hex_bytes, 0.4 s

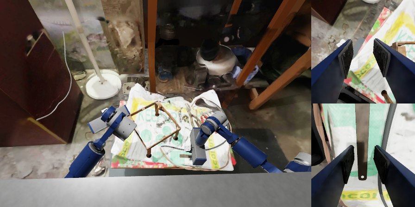R 193 810 267, 0 100 0, 5 0 100, 32. L -224 628 371, -27 86 42, 83 -1 56, 32. Base. Camera 831, 0 79 61, 100 1 0

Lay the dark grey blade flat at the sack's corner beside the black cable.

8038238097FA7FE807FFF800800800800800800A14800800800
